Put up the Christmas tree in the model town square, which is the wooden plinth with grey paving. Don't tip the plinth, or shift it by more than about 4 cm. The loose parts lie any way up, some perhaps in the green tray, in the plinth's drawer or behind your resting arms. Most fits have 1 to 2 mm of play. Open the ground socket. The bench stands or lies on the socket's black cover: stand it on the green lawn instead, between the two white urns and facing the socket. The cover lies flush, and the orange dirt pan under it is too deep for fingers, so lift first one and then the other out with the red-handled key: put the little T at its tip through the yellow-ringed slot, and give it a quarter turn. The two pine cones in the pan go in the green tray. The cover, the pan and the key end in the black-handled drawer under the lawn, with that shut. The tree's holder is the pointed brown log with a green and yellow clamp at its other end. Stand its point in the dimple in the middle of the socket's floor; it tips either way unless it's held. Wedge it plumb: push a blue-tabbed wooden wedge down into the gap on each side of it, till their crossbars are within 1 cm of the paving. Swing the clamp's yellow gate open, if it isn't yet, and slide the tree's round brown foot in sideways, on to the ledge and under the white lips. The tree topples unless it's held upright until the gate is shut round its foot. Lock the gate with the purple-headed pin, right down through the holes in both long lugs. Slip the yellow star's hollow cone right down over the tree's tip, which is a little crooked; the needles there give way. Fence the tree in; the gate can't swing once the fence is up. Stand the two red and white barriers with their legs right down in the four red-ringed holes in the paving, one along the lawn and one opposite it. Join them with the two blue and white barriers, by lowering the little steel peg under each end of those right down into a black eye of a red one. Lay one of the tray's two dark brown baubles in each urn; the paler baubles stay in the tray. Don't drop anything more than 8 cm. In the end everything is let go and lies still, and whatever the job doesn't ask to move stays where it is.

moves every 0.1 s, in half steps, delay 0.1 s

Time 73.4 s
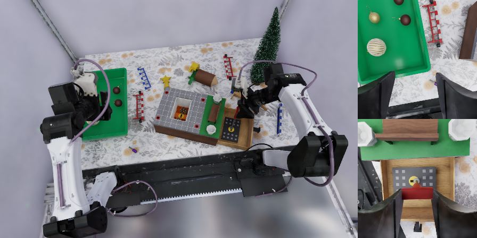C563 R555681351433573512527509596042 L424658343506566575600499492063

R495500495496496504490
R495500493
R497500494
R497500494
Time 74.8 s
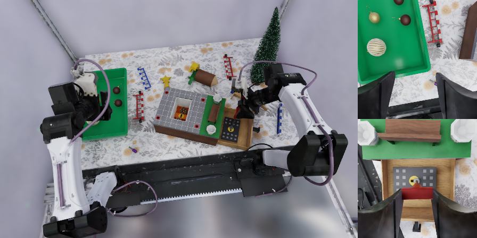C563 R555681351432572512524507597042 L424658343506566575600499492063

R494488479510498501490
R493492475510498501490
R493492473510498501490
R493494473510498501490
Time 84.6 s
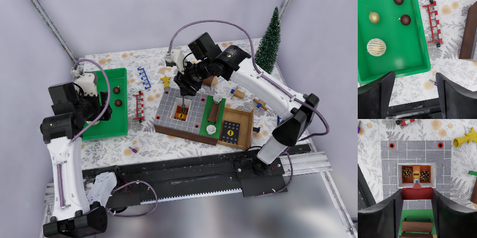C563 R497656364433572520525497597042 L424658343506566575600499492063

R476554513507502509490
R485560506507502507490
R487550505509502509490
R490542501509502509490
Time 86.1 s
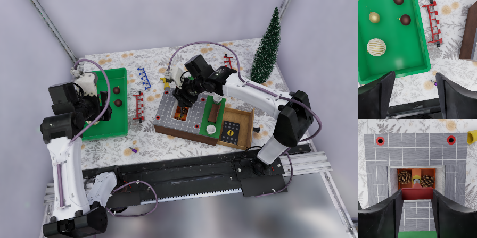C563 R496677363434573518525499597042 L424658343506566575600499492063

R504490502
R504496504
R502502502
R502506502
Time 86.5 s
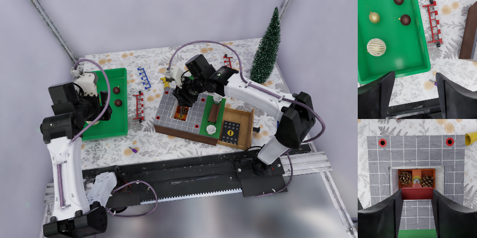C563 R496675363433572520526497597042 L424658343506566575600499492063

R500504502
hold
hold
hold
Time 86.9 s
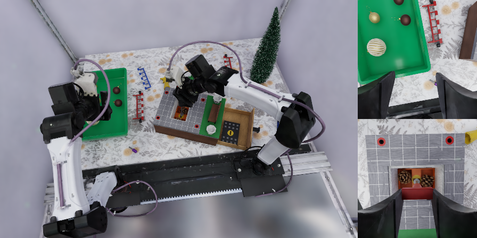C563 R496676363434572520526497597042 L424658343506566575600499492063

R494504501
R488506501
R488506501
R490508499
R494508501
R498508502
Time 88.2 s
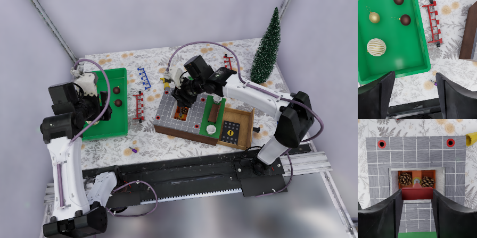C563 R495677363434572520526497597042 L424658343506566575600499492063

hold
R500496500
R500496500
R500496500
R500496500
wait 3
R499502506
R499508510500502500490
R499512510502500504490
R501514508505498507490
R505518505502498504490
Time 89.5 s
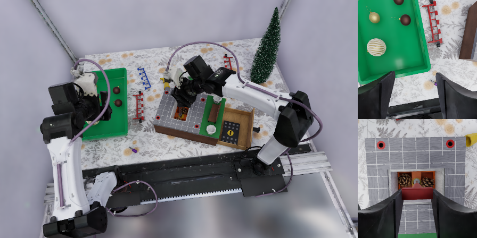C563 R494677364433571521526497597042 L424658343506566575600499492063

R512520497498498500490
R515516494
R515518492
R515516494
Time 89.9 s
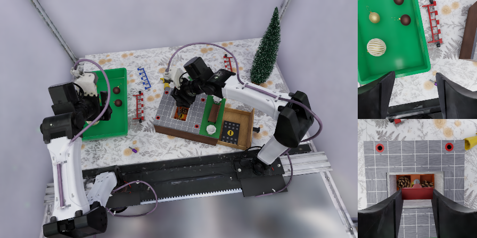C563 R494677364431570521526496597042 L424658343506566575600499492063

R515516492
R515518494
R515516494
R515516494
R513516493496498496490
R511516493497500494490
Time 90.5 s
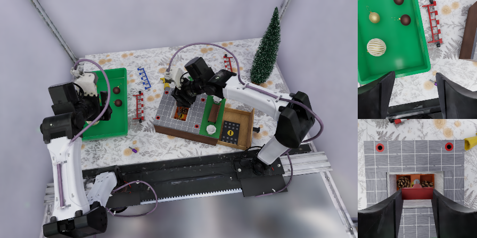C563 R494677364430569521526496597042 L424658343506566575600499492063

R511516493497500494490
R511516493497500494490
R511516493497500494490
R509516495497500494490
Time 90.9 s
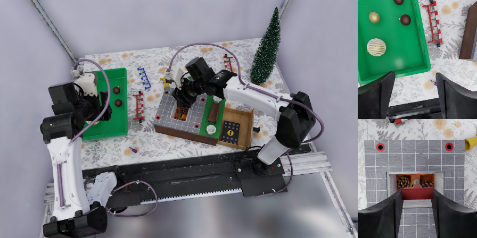C563 R494677364430568521525496597042 L424658343506566575600499492063

R509516495495502493490
R509516495495502493490
R509514495495502493490
R509514495497502494490
R506512497497502494490
R506512497497502494490
R506512497496502496490
R507512495496500496490
R507512495496500496490
R507512495496500496490
R506512497496502496490
R506512497497502494490
R506512497497502494490
R507512495496500496490
R507506495
R509498495496502498490
R511494495496502496490
R512490497496504496490
R512490497496504496490
R512490497496504496490
R510490497
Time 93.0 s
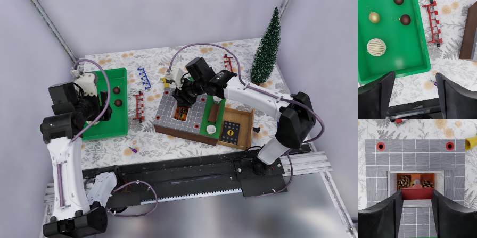C563 R495677364430569520525496597042 L424658343506566575600499492063

R510490497
R510490499
R508490499
R508490499
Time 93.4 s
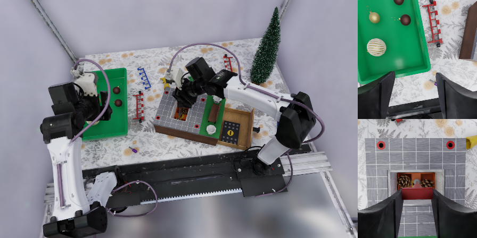C563 R495678363431570520525497597042 L424658343506566575600499492063

R504490500
R495484507
R487478511505500509490
R484476512505500511490
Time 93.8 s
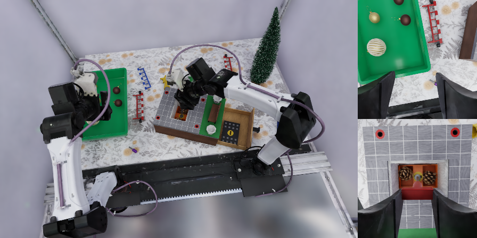C563 R498680362435574518526499597042 L424658343506566575600499492063

R484476512507500511490
R484476512507500511490
R485478510507500509490
R485478510507498509490
R492488501502498500490
R499498494499498492490
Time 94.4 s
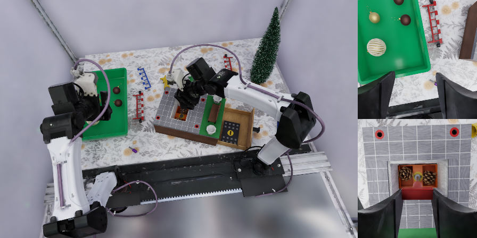C563 R498679363435574519527499596042 L424658343506566575600499492063

R493494495497496490490
R486492500497496488490
R486500502497496490490
R492508499497496492490
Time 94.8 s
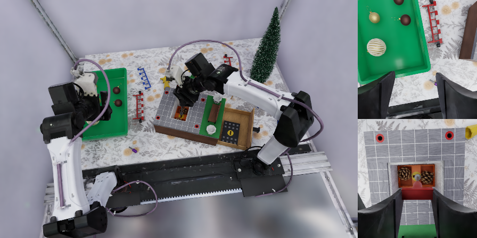C563 R497675364437575519528499596042 L424658343506566575600499492063

R497516490497496492490
R497516490499496494490
R495514493500496496490
R493512495502494496490
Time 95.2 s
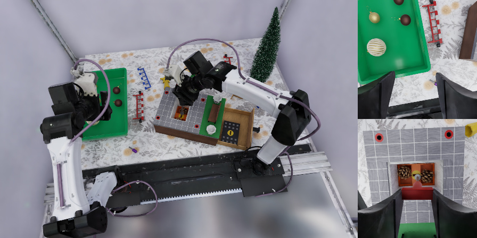C563 R498675364438577518528500596042 L424658343506566575600499492063

R491512495500494496490
R493510495
R494504497
hold
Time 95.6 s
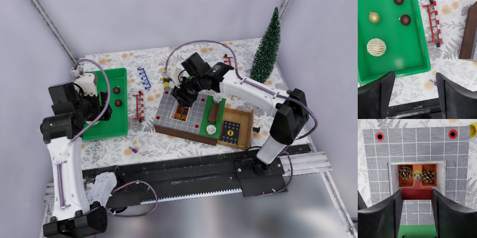C563 R497678363440578516526500597042 L424658343506566575600499492063

R500492502
R500494500
hold
hold
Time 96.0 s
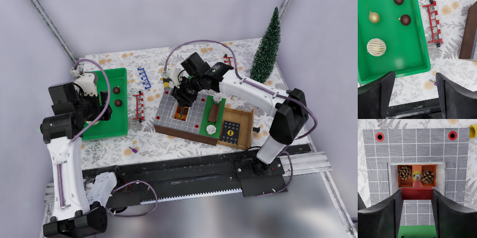C563 R496677363439578517525499597042 L424658343506566575600499492063

hold
R498498498
R495498495
R495498495
R496498498
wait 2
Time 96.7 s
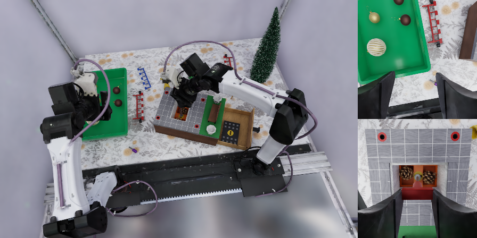C563 R496677363440578516525499597042 L424658343506566575600499492063

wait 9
R500498504
R501498508
R501498508
R502500504
hold
R502504500
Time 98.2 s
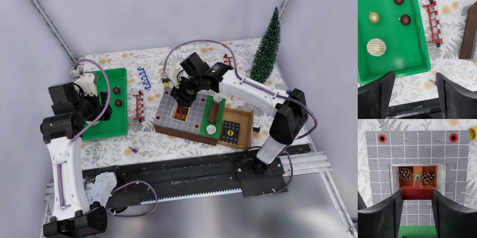C563 R496676363439578517525499597042 L424658343506566575600499492063

R502504500
R502504500
R502504500
R502504500
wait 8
R500506500
R498508500
R493510505
R489512509502500502490
R491516507
R496518504503500506490
R502520500502500502490
R509520495498500500490
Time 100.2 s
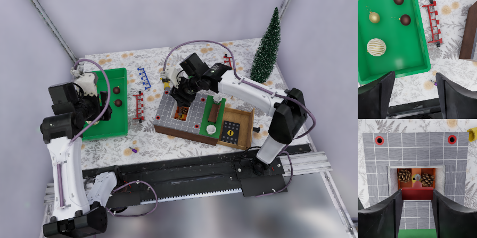C563 R495678364438576517525498597042 L424658343506566575600499492063

R511516493
R511516493
R509516493
R509516493
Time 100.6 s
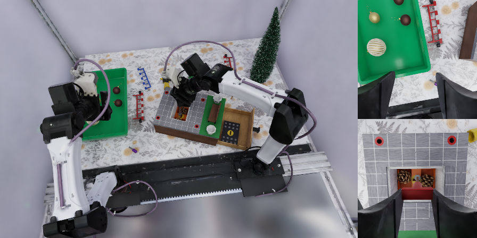C563 R495678364437576517525499597042 L424658343506566575600499492063

R509516493
R509516493
R509516495
R507516495497500494490
R507516495497500494490
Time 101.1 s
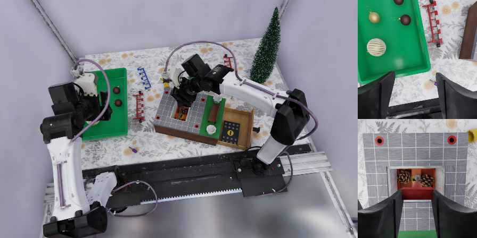C563 R495678364437575518525498597042 L424658343506566575600499492063

R507516495497500494490
R507516495497500494490
R507516495497500494490
R507514495497500494490
R507514495497500494490
R506514497496502496490
R506514497496502496490
R506514497496502496490
R506514497496500496490
R505502493
R501490488498498496490
R501490488
R503490492
R503490494
R503490494
R501490494
R498490496
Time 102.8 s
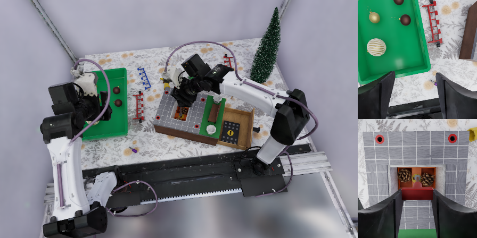C563 R497678363439578516525499597042 L424658343506566575600499492063

R494486501
R494478503503500506490
R493476505503500506490
R494478503503500506490
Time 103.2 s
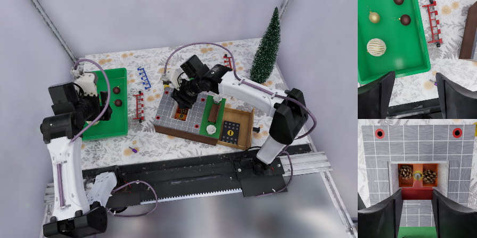C563 R497679362440579516524499597042 L424658343506566575600499492063

R494480503503500506490
R491484505503500506490
R491486505503500506490
R491486505503500506490
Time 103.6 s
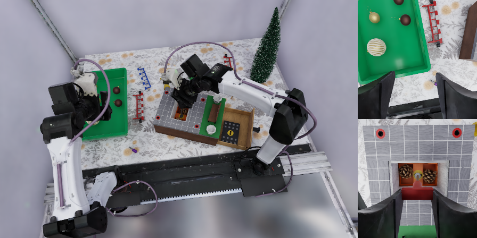C563 R497678362440579516524499597042 L424658343506566575600499492063

R493486505503500506490
R493486505503500506490
R498486502504500504490
R502486500
R502488500
R500488500
R500492500
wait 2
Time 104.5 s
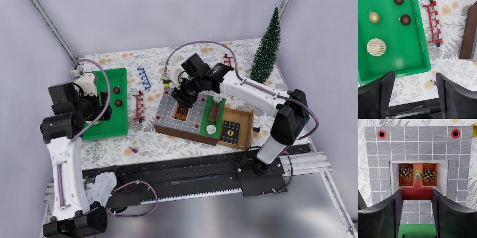C563 R497677362440578516524499597042 L424658343506566575600499492063

hold
hold
hold
R500504502
R500506502
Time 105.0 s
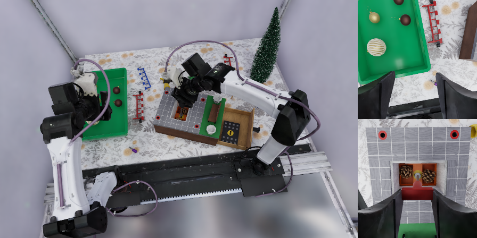C563 R497676362439578517524498597042 L424658343506566575600499492063

R498506500
R498504500
hold
hold
hold
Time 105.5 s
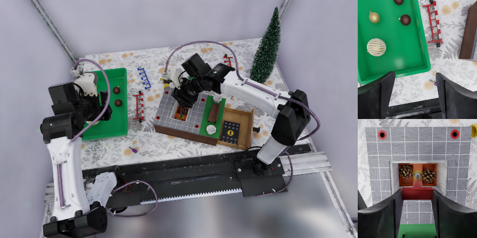C563 R497677362439577517524498597042 L424658343506566575600499492063

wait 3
R498508500498500498490
R498514502496500496490
R496520502496500496490
R494526501497500494490
R494526501497500494490
R494526501497500494490
R496526502497500494490
R496524502497500494490
R496522502497500494490
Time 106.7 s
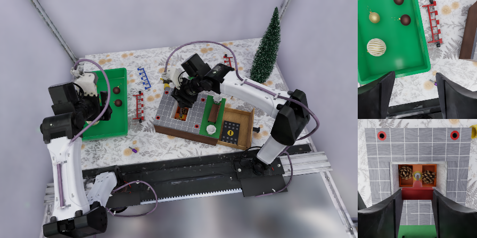C563 R496678362439578516524499597042 L424658343506566575600499492063

R498516500
R498514500
R498514500
R500514500
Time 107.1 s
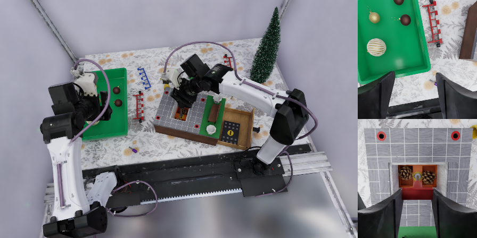C563 R496678363439578516524498597042 L424658343506566575600499492063

R502514500
R502514500
R504514500
R504514500
R504514498
R504514498
R508502503498502500490
R509490505500504502490
R509490505
R509490505
R509490505
R507490505
R508490503
R506490501
R506490501
R506492501
R504492500
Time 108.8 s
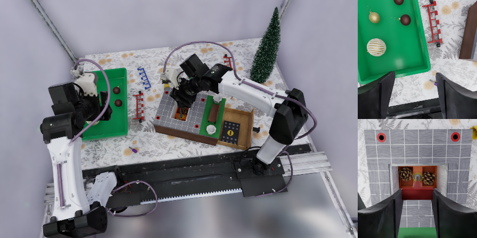C563 R496678363439578516525499597042 L424658343506566575600499492063

R502490500
R500490498
R500490498
R500490500
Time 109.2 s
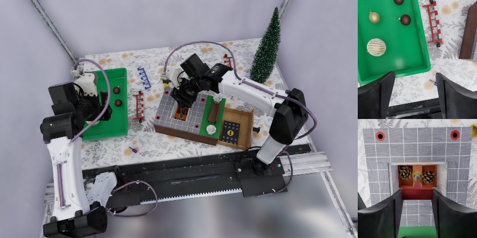C563 R496678363440578516525499597042 L424658343506566575600499492063

R500490500
R500490500
R496490496
R493492491
R493496493
R493500493
R496500498
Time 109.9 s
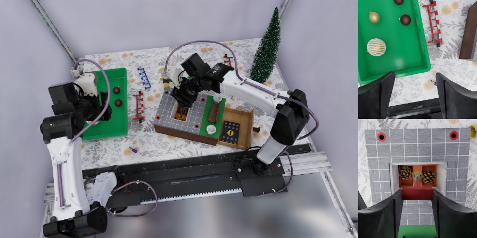C563 R496677363439577517526499597042 L424658343506566575600499492063

R496500498
R496502498
R494500497
R496502498
R496502498
R496500500
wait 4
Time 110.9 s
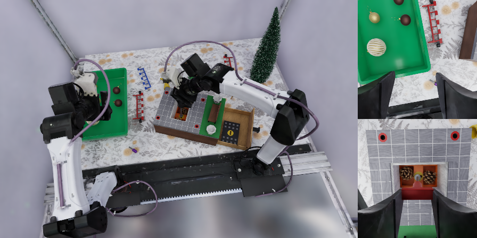C563 R496677362439578517526499597042 L424658343506566575600499492063

hold
R501500506
R505500511500504500490
R505500511
R505500511
R503500508
R503500508
R501500506
R501500506
R501500506
R499500506
R500500504
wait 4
R496500500
R493500495
R495502495
R495502495
R495502495
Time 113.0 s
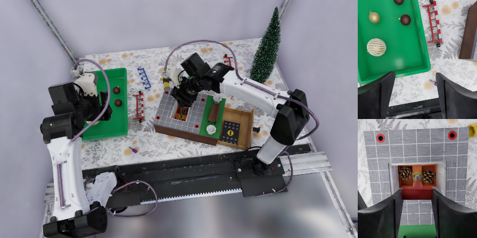C563 R496676363440578518527499596042 L424658343506566575600499492063

R495502495
R495502495
R495502495
R496502498
R496502498
R496502498
R496502498
R496502498
R496502498
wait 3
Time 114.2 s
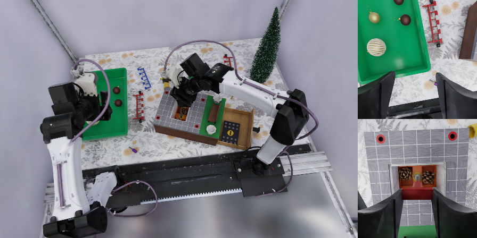C563 R496677363440578518527499596042 L424658343506566575600499492063

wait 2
R500504500
R500508502
R497510508
R495512511502498502490
R499516508502496502490
R504516504504494504490
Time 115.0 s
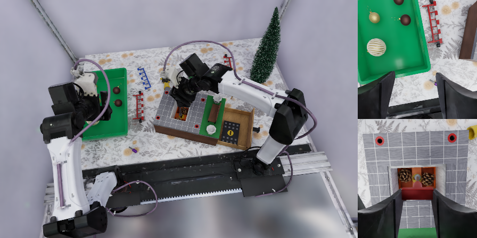C563 R495677364439577519527498596042 L424658343506566575600499492063

R512518497500494502490
R519524490496496498490
R518518488496496496490
R520518486496496496490
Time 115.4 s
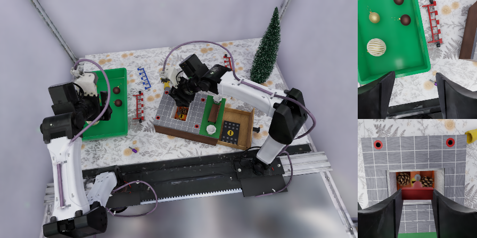C563 R494678364438576519527498596042 L424658343506566575600499492063

R520518486496496496490
R520518488496496496490
R520518488496496496490
R520518488496496496490
R518518488495496495490
R518516488495498495490
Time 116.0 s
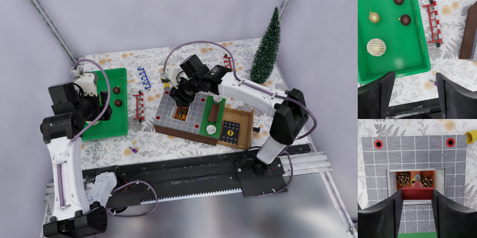C563 R494678364437575520526497597042 L424658343506566575600499492063

R515516490493498493490
R515516490493500493490
R513516491493500493490
R513516491493502493490
